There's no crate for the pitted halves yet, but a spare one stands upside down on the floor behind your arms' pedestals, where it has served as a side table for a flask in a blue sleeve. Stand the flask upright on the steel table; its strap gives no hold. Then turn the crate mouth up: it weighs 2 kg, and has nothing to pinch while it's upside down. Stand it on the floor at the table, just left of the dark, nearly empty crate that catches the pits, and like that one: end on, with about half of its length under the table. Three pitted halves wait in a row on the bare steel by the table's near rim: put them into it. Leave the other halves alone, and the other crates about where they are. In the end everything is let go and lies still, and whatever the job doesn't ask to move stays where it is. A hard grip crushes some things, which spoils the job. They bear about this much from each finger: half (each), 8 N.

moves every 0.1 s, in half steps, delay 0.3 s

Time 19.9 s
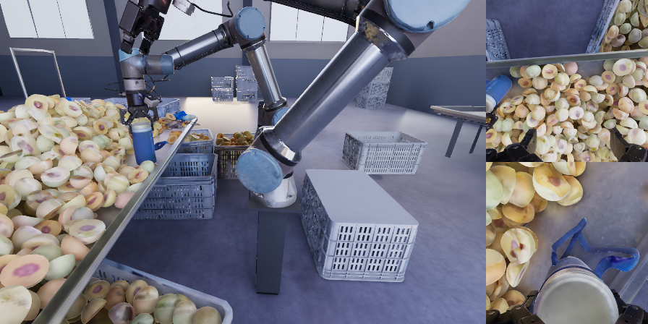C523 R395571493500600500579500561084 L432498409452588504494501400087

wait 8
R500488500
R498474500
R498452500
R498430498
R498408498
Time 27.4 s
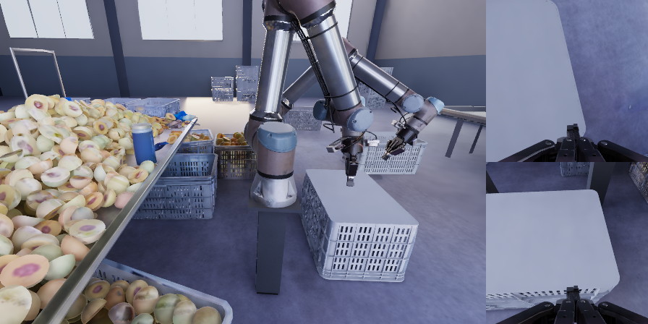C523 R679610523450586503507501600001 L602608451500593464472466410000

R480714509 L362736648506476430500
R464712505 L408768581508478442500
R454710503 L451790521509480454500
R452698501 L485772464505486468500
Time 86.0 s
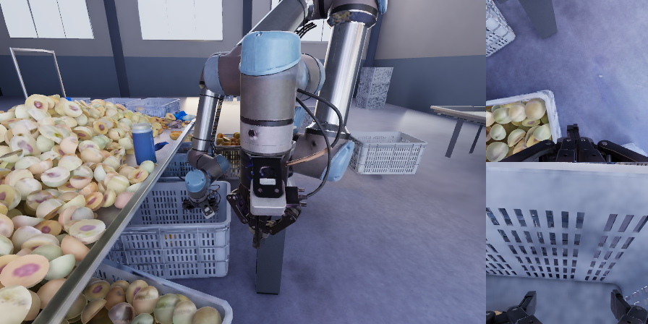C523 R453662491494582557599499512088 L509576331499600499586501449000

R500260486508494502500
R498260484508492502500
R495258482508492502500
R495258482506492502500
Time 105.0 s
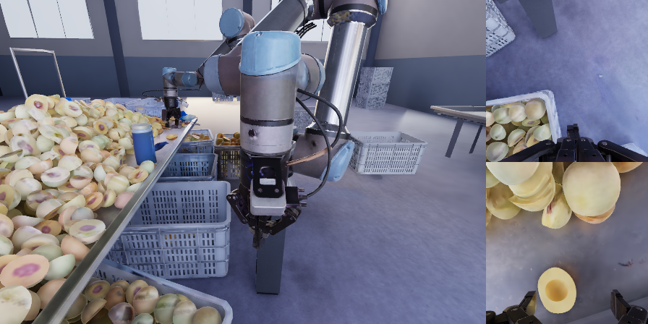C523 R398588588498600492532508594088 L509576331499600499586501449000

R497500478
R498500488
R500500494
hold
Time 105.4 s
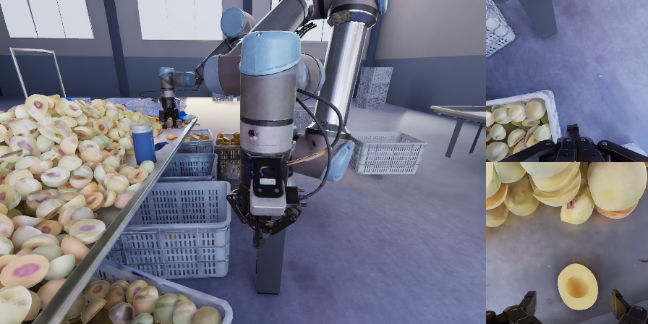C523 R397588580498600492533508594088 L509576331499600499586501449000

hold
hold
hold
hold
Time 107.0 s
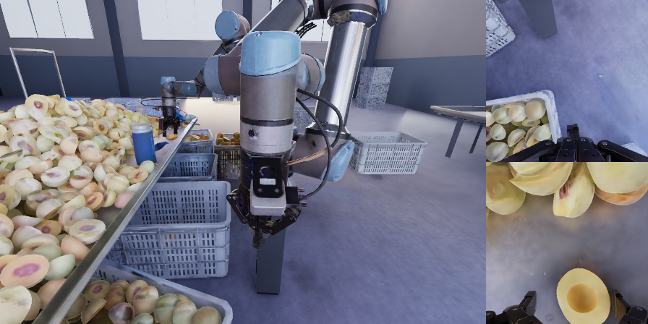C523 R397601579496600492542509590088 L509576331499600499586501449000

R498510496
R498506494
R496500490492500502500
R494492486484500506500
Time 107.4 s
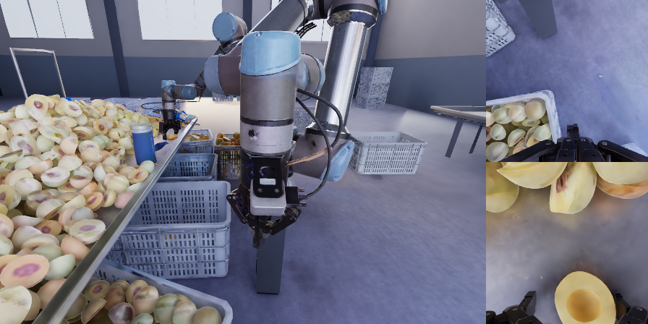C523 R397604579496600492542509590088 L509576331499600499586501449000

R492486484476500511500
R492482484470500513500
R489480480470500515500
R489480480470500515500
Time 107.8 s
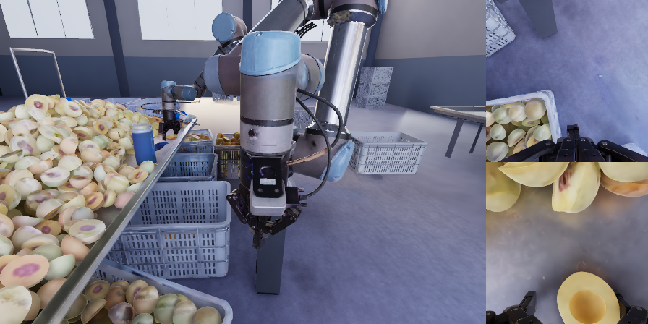C523 R396605578495599489542512590088 L509576331499600499586501449000

R487484478478500511500
R487488478486500508500
R487490480492500504500
R487494482
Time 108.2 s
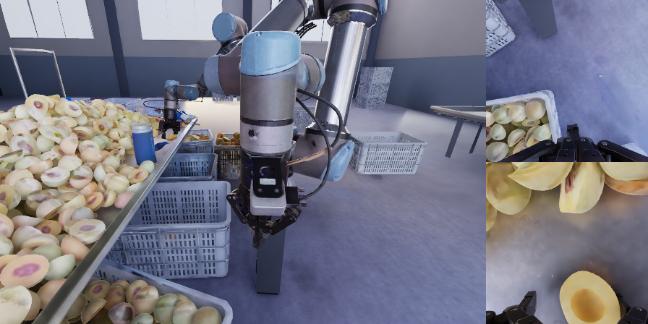C523 R395603575489597477541526587088 L509576331499600499586501449000

R494488494
R500482506
R502470512
R504458512
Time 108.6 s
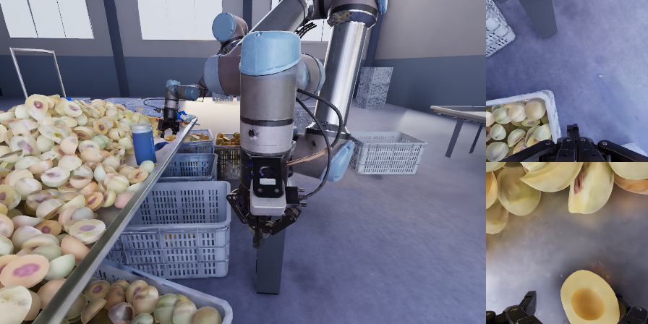C523 R394602573488596474541529586088 L509576331499600499586501449000

R502426512502506502500
R502402510506512500500
R500412500518538499500
R500430490528562499500
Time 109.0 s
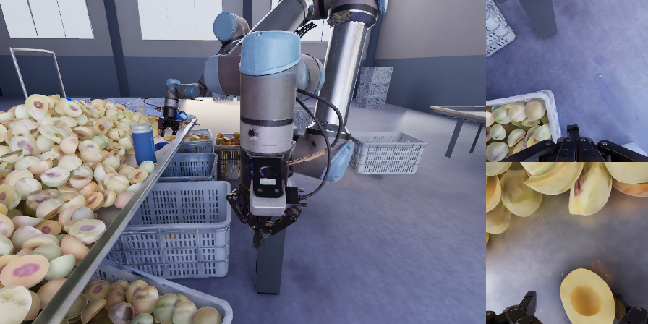C523 R394600574488596473541529586088 L509576331499600499586501449000

R499454478538584499500
R499472470544598499500
R499480466548608499500
R497484464550612501500
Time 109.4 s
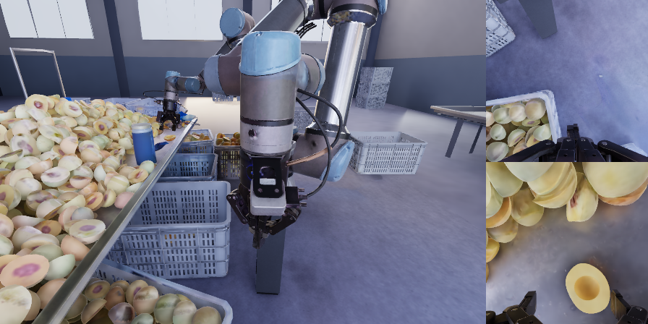C523 R395590574486597481552524582088 L509576331499600499586501449000

R497486464552612500500
R495488464552610500500
R497490466548602501500
R499490470544592501500
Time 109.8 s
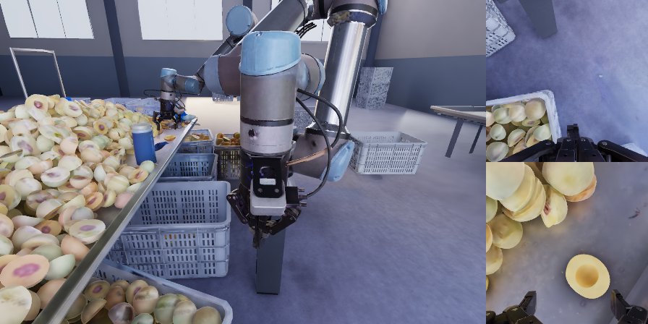C523 R395588570486598511586507551088 L509576331499600499586501449000

R499492474536576501500
R499492478530564501500
R499494482524548499500
R498496486518536499500
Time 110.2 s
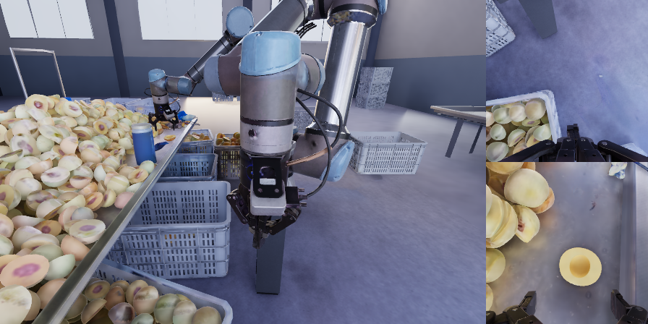C523 R395588567494595531599501516088 L509576331499600499586501449000

R498496492512524500500
R498496496506514500500
R498496498504508500500
hold
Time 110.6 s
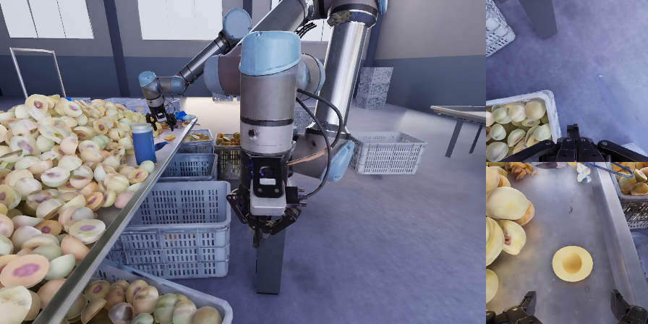C523 R395587564503591542600500493088 L509576331499600499586501449000

hold
hold
hold
hold
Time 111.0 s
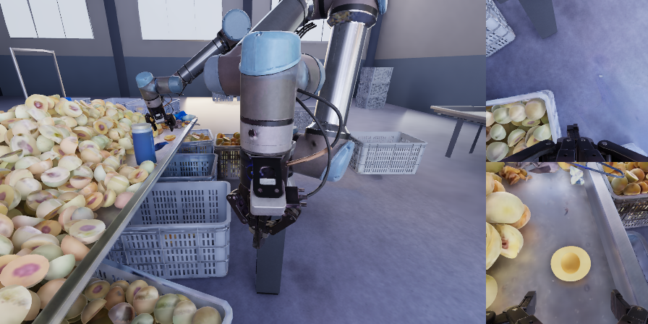C523 R395587564505590544599500488088 L509576331499600499586501449000

hold
hold
R502510504500498500481
R502520510500498500481
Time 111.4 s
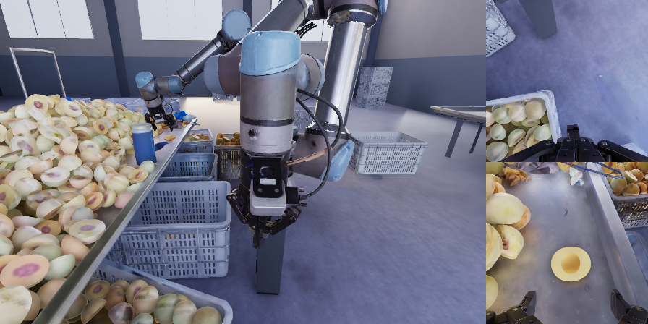C523 R394587564505590544599500488088 L509576331499600499586501449000

R505542522500496500481
R505564534
R505578542500494500500
R507588546
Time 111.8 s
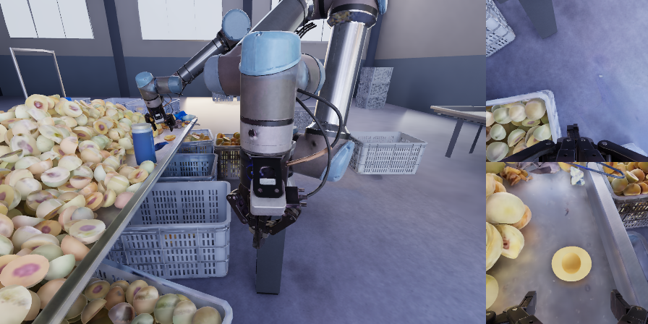C523 R394588564505590544599500489071 L509576331499600499586501449000

R507580544
R507570542
R507550540
R505532538
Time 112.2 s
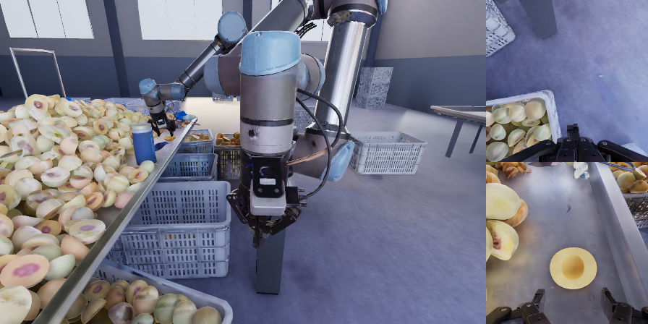C523 R395597569504590544600500491069 L509576331499600499586501449000

R505518536
R505510536
R505504536
R505502536
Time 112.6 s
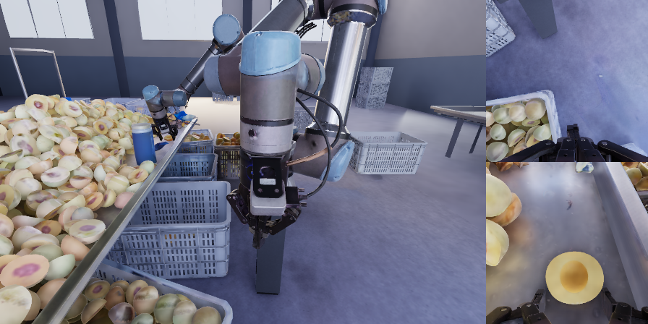C523 R395602573503590544600500492069 L509576331499600499586501449000

R505496534
R503488532
R503470526502500500500
R501454520506500500500
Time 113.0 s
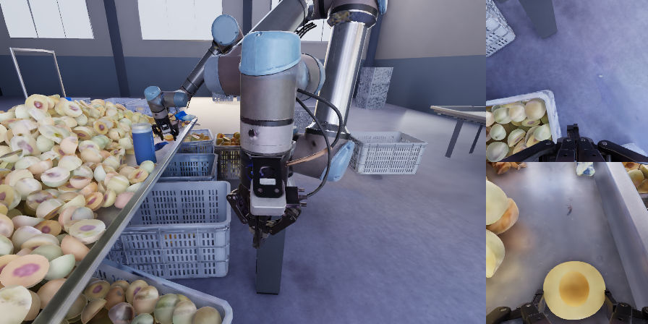C523 R396603578503590544600500492070 L509576331499600499586501449000

R498430514518500499500
R494410508532500497500
R492406504538500499500
R490406502542500497500
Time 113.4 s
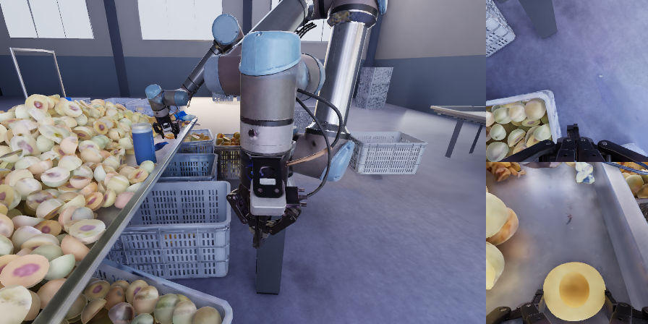C523 R396600581504589545600500492070 L509576331499600499586501449000

R492422500534500499500
R492438500528500499500
R494458500518500499500
R496474500510500500500
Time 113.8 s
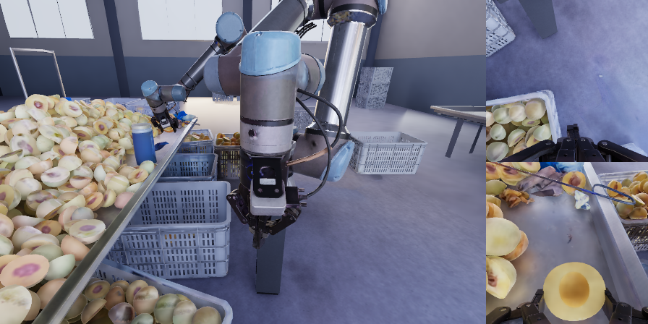C523 R395589581505581559600500492070 L509576331499600499586501449000

R498484500
R500492500
R500494500
R500496500
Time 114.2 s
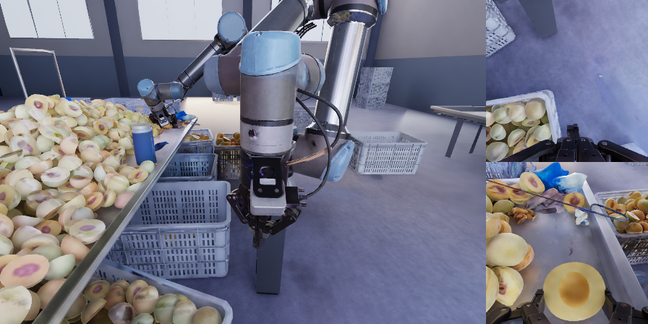C523 R395585581505577564600500492070 L509576331499600499586501449000

R500496500
hold
hold
hold
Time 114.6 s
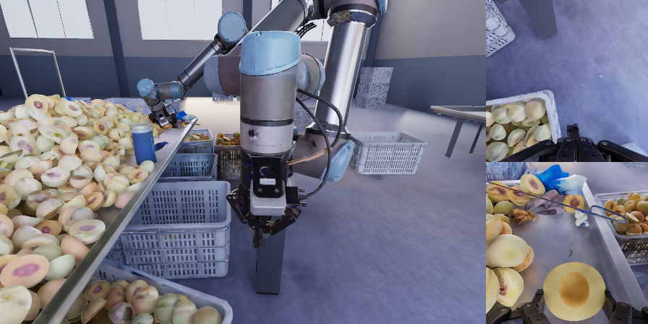C523 R395584581505576565600500492070 L509576331499600499586501449000

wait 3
R500490500
R502478498
R519464473
R536452449500504500500
R565458408500506500500
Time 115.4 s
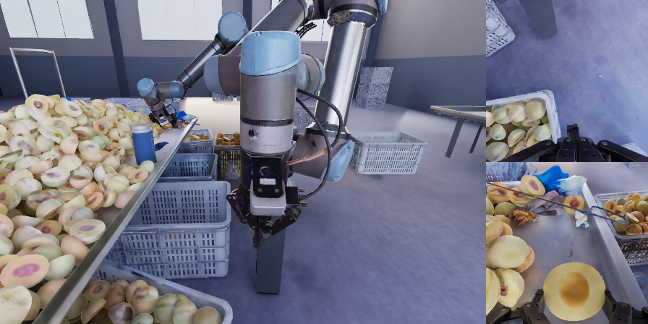C523 R395583581505576565600500492070 L509576331499600499586501449000

R592470373500510500500
R613480347500510500500
R627488330502512500500
R635492322502512500500
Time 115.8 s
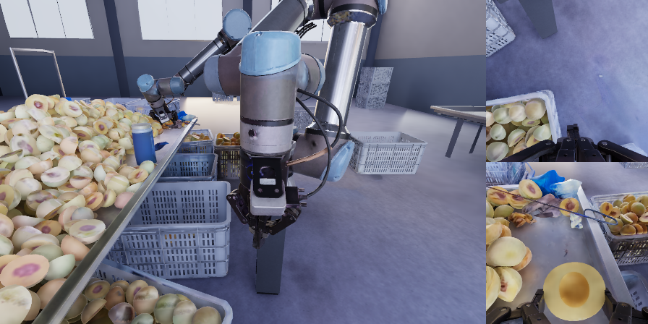C523 R400578574506576565600500490070 L509576331499600499586501449000

R639494318502514500500
R641494316502514500500
R641494316500514500500
R639492314500514500500
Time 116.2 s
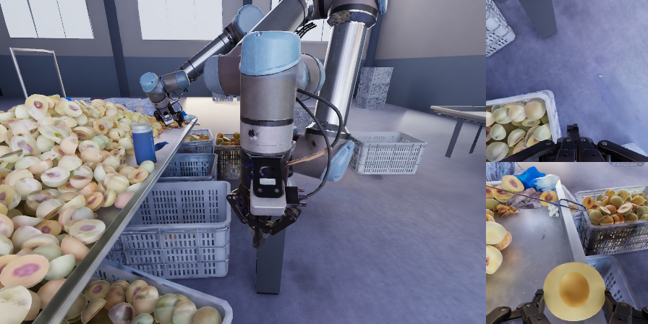C523 R414577553509576564599500485070 L509576331499600499586501449000

R639492314500514500500
R639494314500512500500
R639498314502512500500
R639524318502510498500
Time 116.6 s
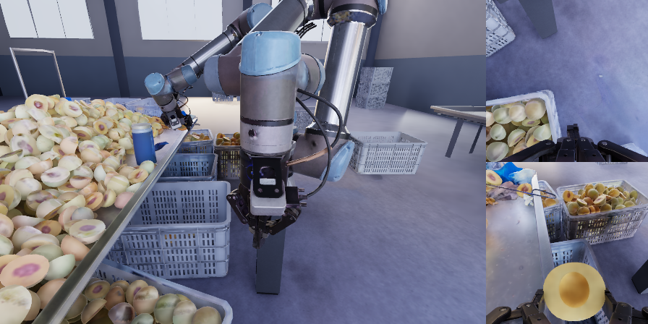C523 R431576531513576564598500480070 L509576331499600499586501449000

R635546322502510498500
R621592342500506500500
R606632363500502500500
R579672400498496500500
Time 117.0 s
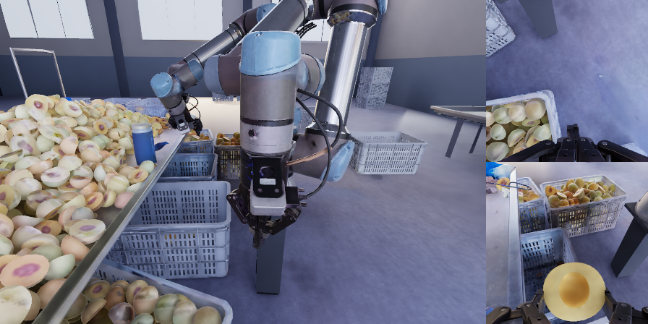C523 R445576511515576563597501476070 L509576331499600499586501449000

R556702432498492500500
R535722465498488500500
R520734485498486500500
R510740500498484500500
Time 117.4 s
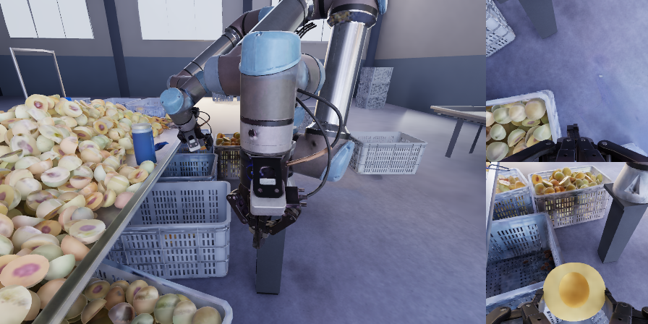C523 R459593493516576563597501475070 L509576331499600499586501449000

R504742508498482500500
R502742512498482500500
R500742514498482498500
R500742516496482498500
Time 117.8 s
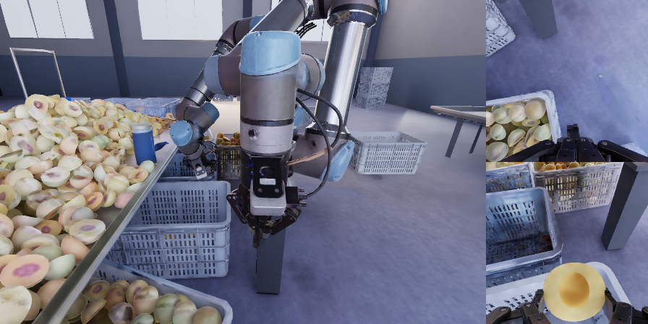C523 R460621491512577563598501481070 L509576331499600499586501449000

R500742516496482498500
R502738512498488500500
R504732508498494500500
R508714500498506500500
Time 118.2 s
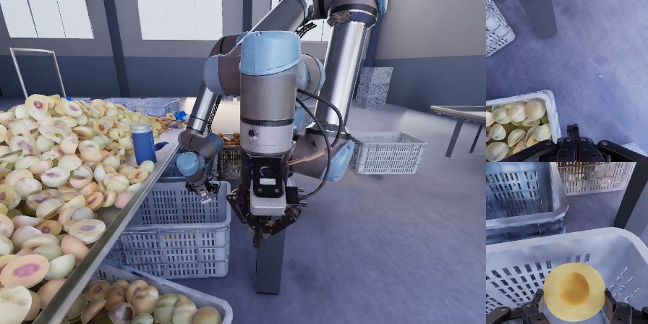C523 R460646492508578563599501487070 L509576331499600499586501449000

R512698496498514500500
R516668492498522500500
R516642490500524500500
R514608490500522500500
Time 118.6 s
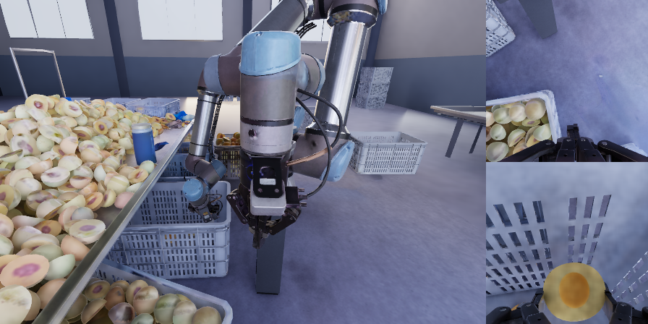C523 R460673492506578562600500490070 L509576331499600499586501449000

R512582492500520500500
R510554496500514498500
R508534498500508498500
R506520500
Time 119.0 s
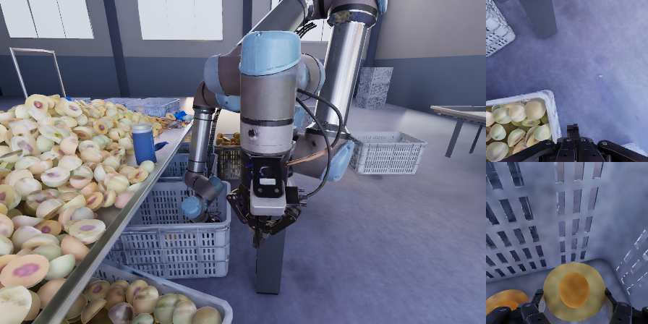C523 R462692491511579560598501480070 L509576331499600499586501449000

R504512502
R502506502
R502504502
R502504502
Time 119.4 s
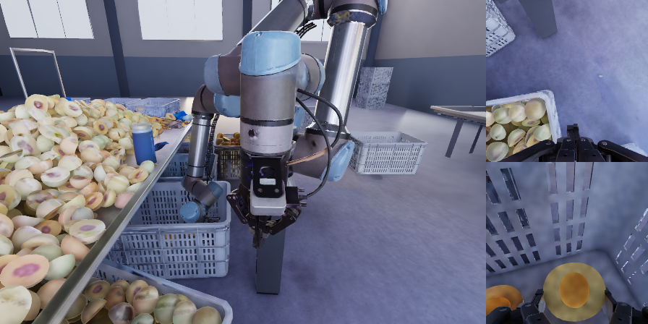C523 R462695490514579560597500477070 L509576331499600499586501449000

hold
hold
hold
hold
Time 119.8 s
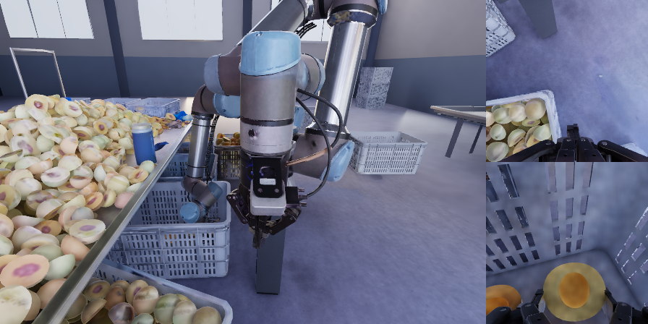C523 R462696490514579560597500477070 L509576331499600499586501449000

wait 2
R500498500500500502513
R500498500500500502513
R500498500500500502513
R500496500500500500512
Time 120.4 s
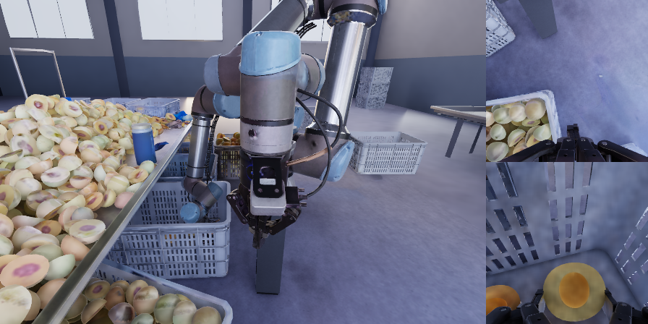C523 R463696490514579560597500477070 L509576331499600499586501449000

R498482496
R498468494
R494438496500494500500
R492414500500486500500
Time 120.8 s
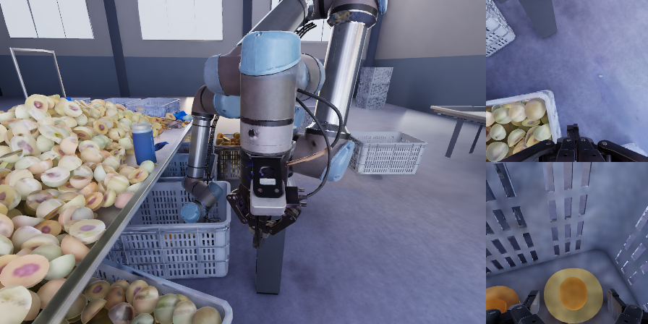C523 R463696491514579560597500477082 L509576331499600499586501449000

R486404512500474500500
R485404524500466500500
R487376522502472500506
R490348516502480500506
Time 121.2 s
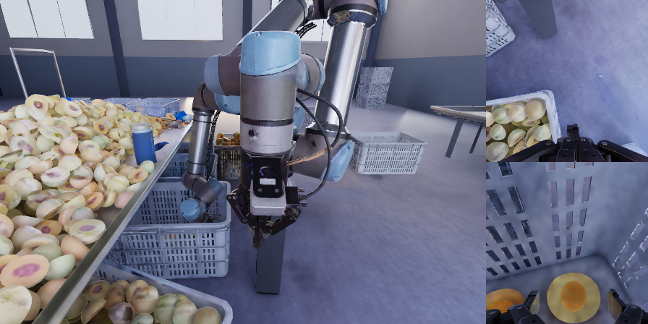C523 R462689491512579561598500480082 L509576331499600499586501449000

R494312506502494500506
R500286500504504498506
R502270494504512498500
R506260492504516498500
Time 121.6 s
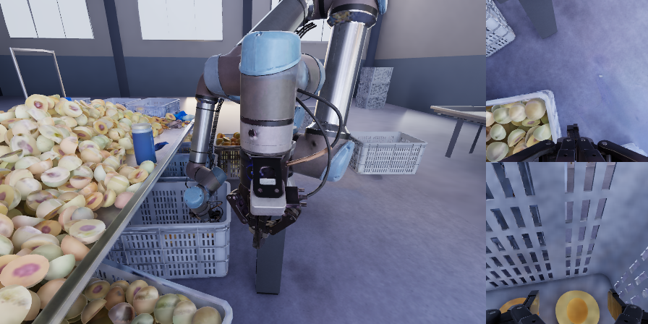C523 R461676493506578562600501490085 L509576331499600499586501449000

R506256490504518500500
R508252490504520500500
R508252490504520500500
R508250490504520500500
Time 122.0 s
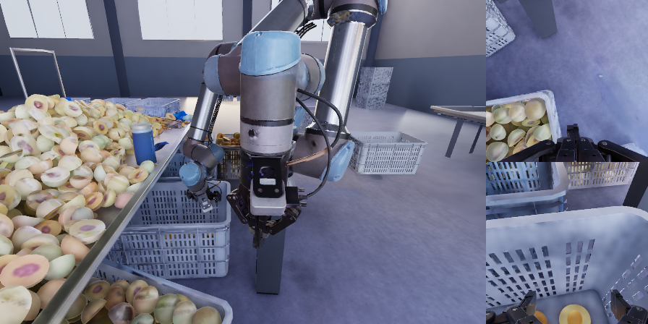C523 R460649492508577563599500487088 L509576331499600499586501449000

R506260490502518500500
R506270490502518500500
R504302490502516498500
R504330492502514498500
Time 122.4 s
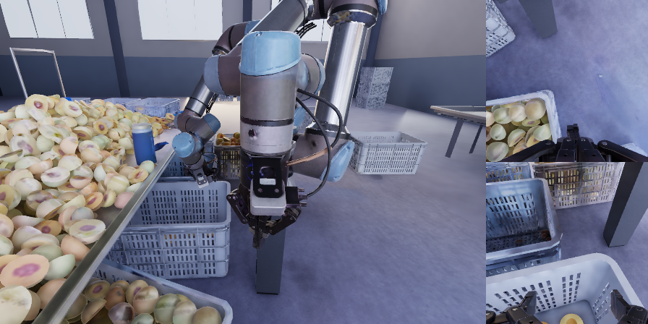C523 R461616491514576563598501478088 L509576331499600499586501449000

R502370494502510498500
R502400496500508500500
R502434496
R500458498
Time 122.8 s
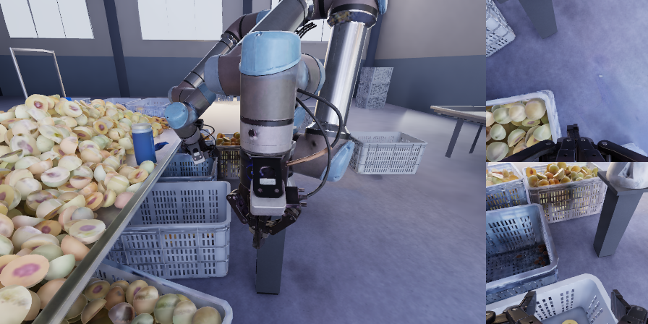C523 R462595490518575563596500473088 L509576331499600499586501449000

R500476498
R498488498
R498494498
R498496498
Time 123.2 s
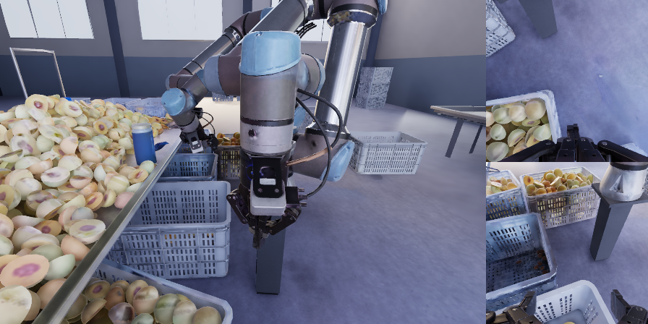C523 R462586489519575563596500471088 L509576331499600499586501449000

hold
hold
hold
hold
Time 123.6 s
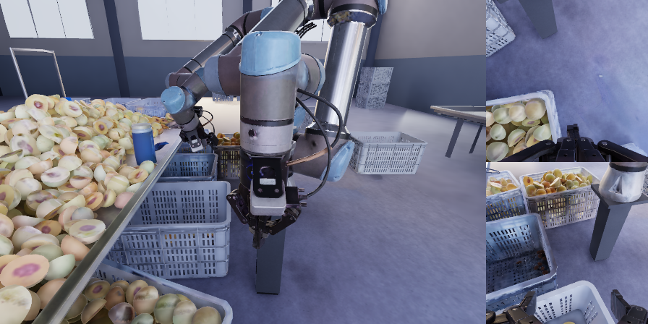C523 R462585489519575563595501470088 L509576331499600499586501449000

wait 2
L500500500500500500540
L500500500500500500540
L500500500500500500540
L500500500500500500540
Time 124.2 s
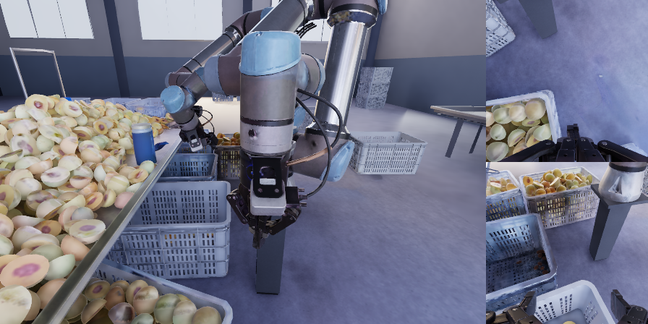C523 R462585489519576563595500470088 L509576331499600499586501449000

L500500500500500500540
L500498500500500500540
L500498500500500500540
L500500500500500500540
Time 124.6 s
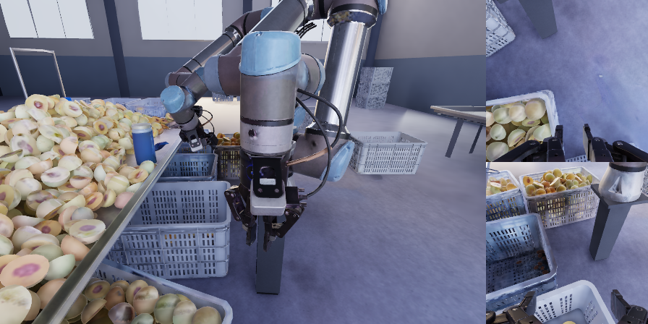C523 R462585489519576563595501470088 L509576331499600499586501449040

L500498500500500500539
L500498500500500500525
L500498500500500500511
L500500500500500500508
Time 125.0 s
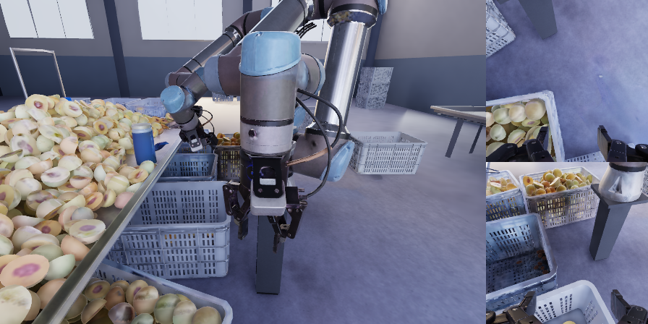C523 R462585489519576563595500470088 L510576331499600500586501449076

hold
hold
hold
hold
